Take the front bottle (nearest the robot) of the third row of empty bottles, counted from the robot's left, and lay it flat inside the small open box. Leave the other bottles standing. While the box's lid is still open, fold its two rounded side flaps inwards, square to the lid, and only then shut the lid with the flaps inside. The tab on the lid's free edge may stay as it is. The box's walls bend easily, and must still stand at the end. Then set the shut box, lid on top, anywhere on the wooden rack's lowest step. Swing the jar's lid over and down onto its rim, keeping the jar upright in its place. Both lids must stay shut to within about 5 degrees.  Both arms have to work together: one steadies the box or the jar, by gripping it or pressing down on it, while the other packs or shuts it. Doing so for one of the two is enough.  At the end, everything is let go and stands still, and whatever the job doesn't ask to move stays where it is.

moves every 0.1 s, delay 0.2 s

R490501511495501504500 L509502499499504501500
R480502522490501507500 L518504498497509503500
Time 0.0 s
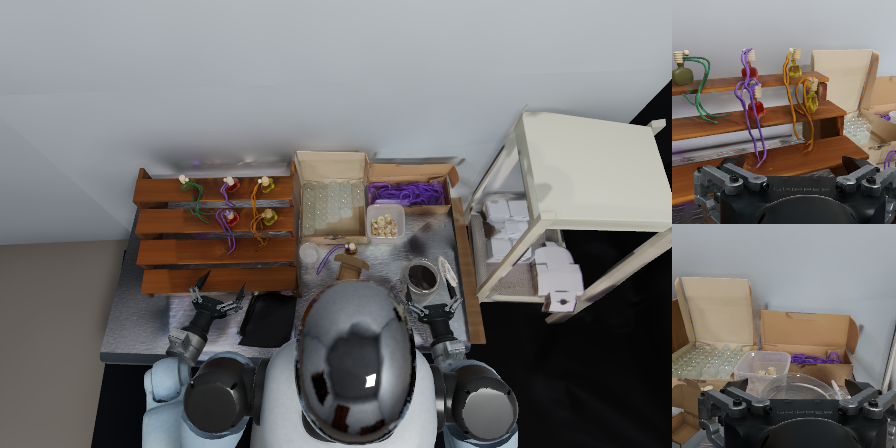C565 R559772337490525596599497512104e570723179 L427774341531528591595501468103e426727189

R479493523493501507500e521528520 L517504499497508502500e478492504
R480492524493501507495e525532525 L518503499497508502495e478492505
R474498525490500508495 L521505497497510503495
R478493524494501507500 L518503498498509502500
R479493524493502507500e503540536 L518504498497508502500
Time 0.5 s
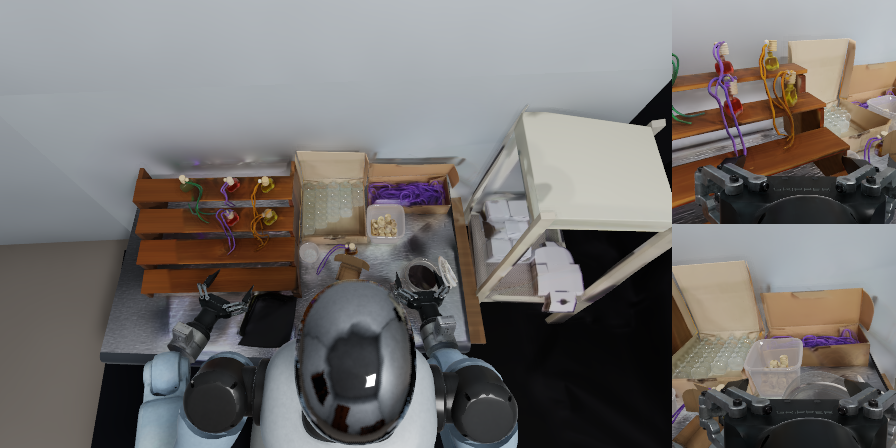C565 R551775345488540591599510509102e574735188 L434775341540533585590503456101e419725191

R477498526490502508500e500546548 L521505498496510503500
R478493524494500506500 L518502499498509502500
R478495522492501507495 L519503499498509502494
R475502521487502508495e574527591 L524506498496511503494
R472503520484500505494e568523605 L528505498496513504493
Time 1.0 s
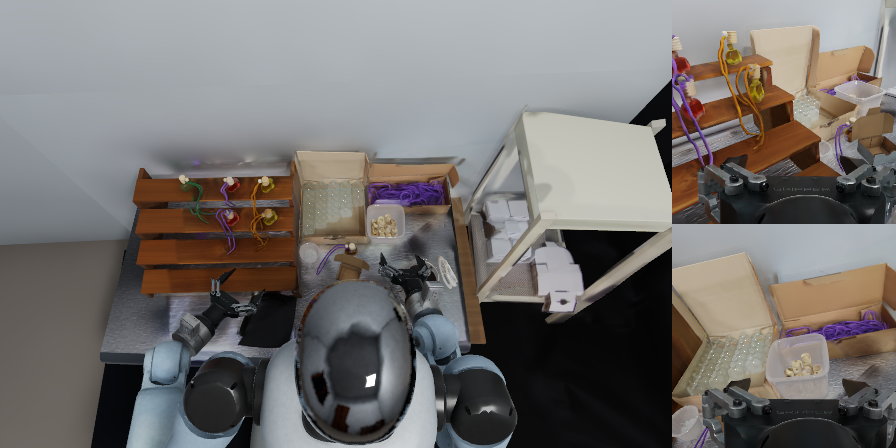C565 R541774356485552584597524502099e574755209 L443777340551539577582505443099e410725195

R472505516483500504500e536519600 L528504498497513504500
R475505509483500502500e511516585 L528506499496513503495
R479504504484500501500 L528507500496512503500
R480506497484500501500 L527508501497512503495
R481507494484500500500e570448607 L528509500497511503500
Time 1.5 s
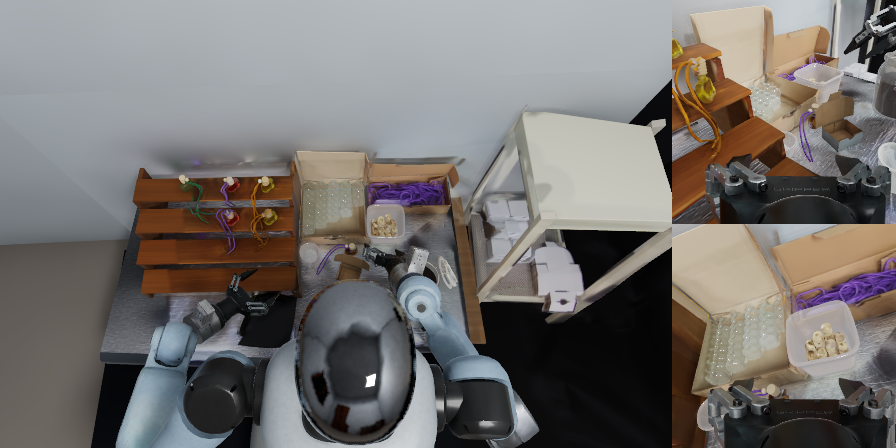C565 R529778361481573566594532491093e595762250 L455781338563548561568505426090e399726205

R483508492483501499495e602402634 L527512502497510503500
R496512492482501495495e571401618 L527513503497510503500
R497514492481502495495e529423587 L527516506497510503500
R493510497483502496500 L527517507497509502500
R486511494484501497500 L527519507497508502494
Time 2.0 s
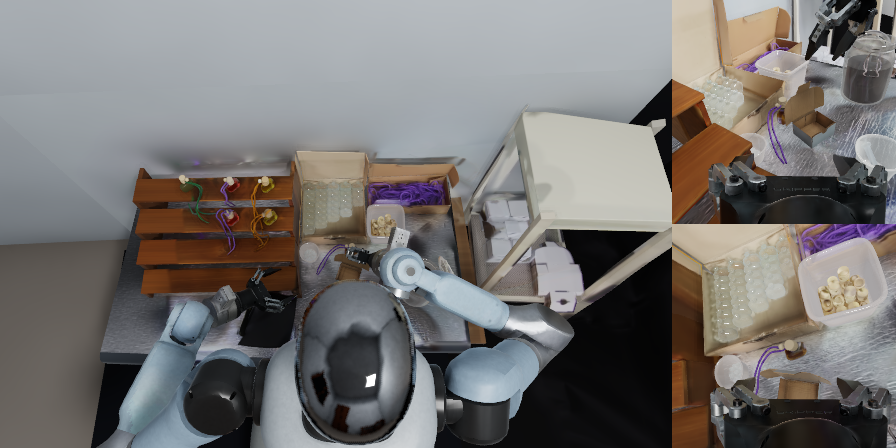C565 R518782355478589539593531481088e613741293 L469787339570555546552504415087e389730219

R486512494484501497500 L527520507497508502494
R490517497487501495500 L526518507498508502494
R493518501490502493500e480475535 L521515507498506502500
R495517499492502493500e481477531 L517512506498505501500
R498509503497501495500 L510507504499503500500
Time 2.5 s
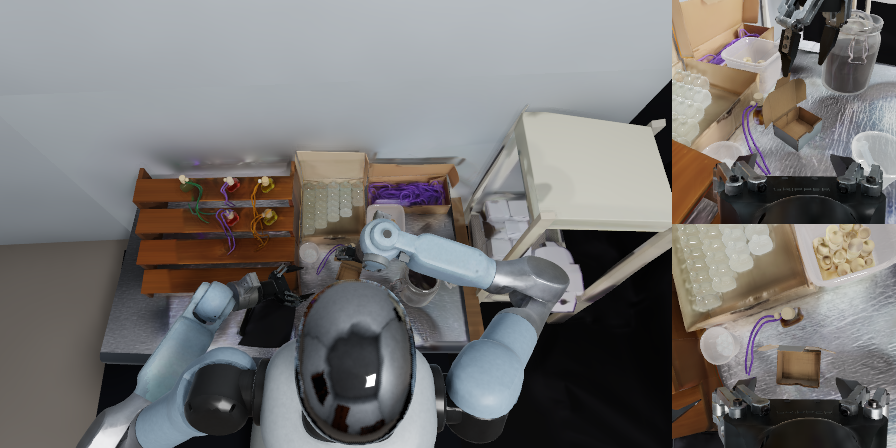C565 R511789351484598513594519472087e609726315 L482796342573559534540502408081e386739236

R499509501497501496500 L507507503499502501500
R498510500496501495500e487486516 L508507502
R497511500497501495500e486482518 L509506502499502500500
R499508503499500495500 L508506501499502500500
R499508500498500496500 L506506502499502501500
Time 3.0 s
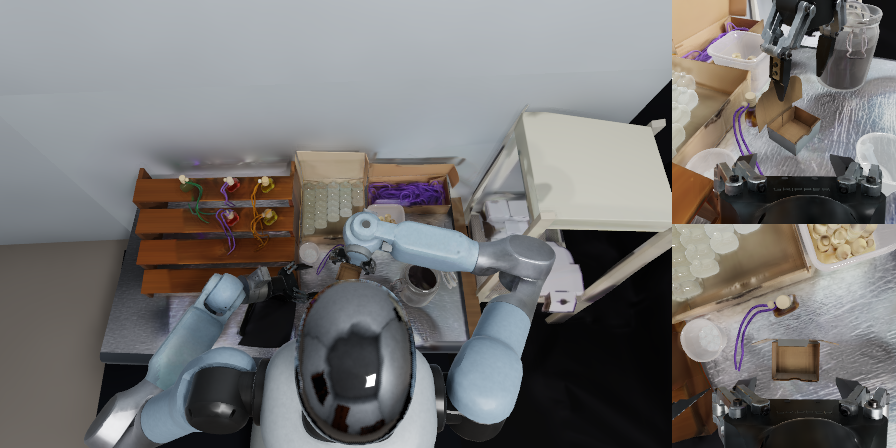C565 R509795350493600505595508469087e602719324 L487799344574561529536501407080e388743243

R499507500497501497500 L506505501
R499507500497501497500e490488511 L506505502499502500500
R499507500498501497500e490486512 L506505501
R501503503 L503503501
R501502501 L501502499
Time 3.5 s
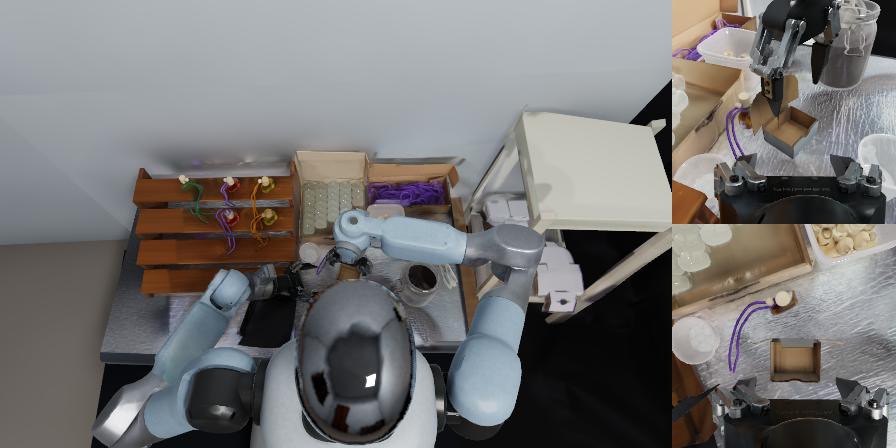C565 R508799350498600500595502469087e597715329 L490801345574562526533500405080e389746247

R500500501
hold
R500513500500500500495
R500525499500500500495
R501532497499500499495
R501530498499500499495
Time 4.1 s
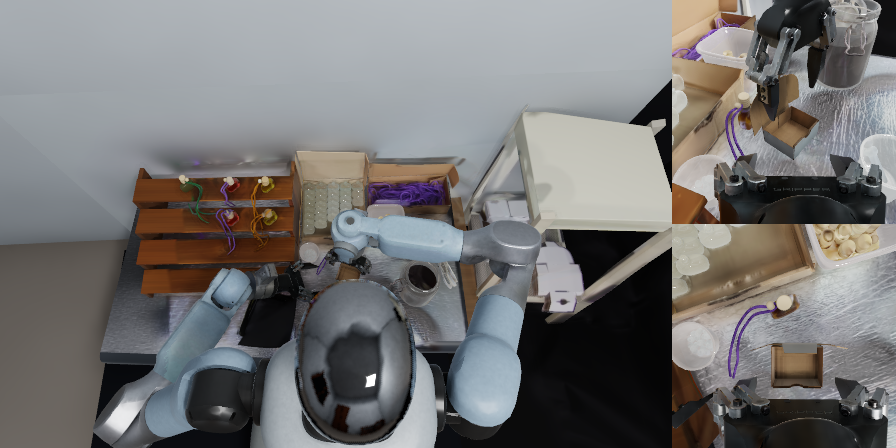C565 R508802351499600501595501468085e595715330 L490802345574562526532500405080e390746248

R501525499500500500495
R501521499
R501518499
R501517499
R501511499
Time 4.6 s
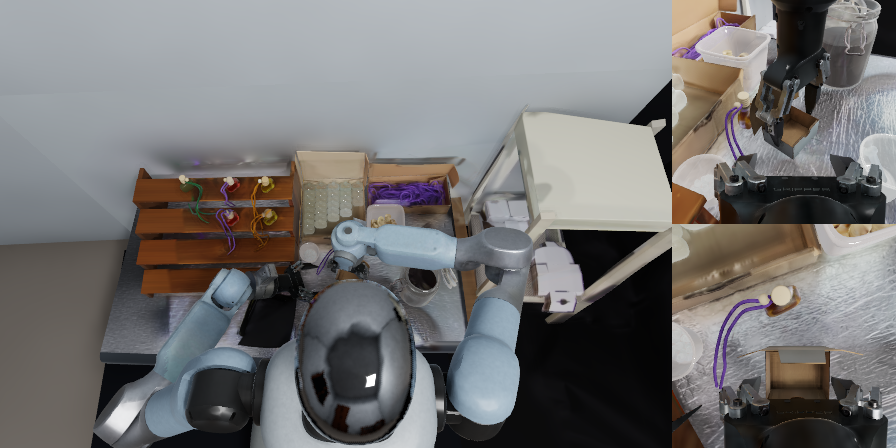C565 R508814350499600501595501468078e594720329 L490802345574562525532500405080e390746248

R500505499499500499495
R499501500500500500495
R500501500500500500495
R501501500500500500495
R500500499500500500495
